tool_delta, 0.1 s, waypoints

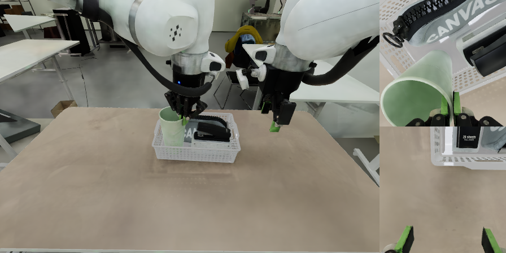R 238 313 416, 0 100 0, 6 0 100, 82. L -13 331 441, -7 100 4, 85 8 -52, 5. Camera 485, 1 63 78, 100 -2 0

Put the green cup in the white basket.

R500500500500499501501 L500500504500500500524
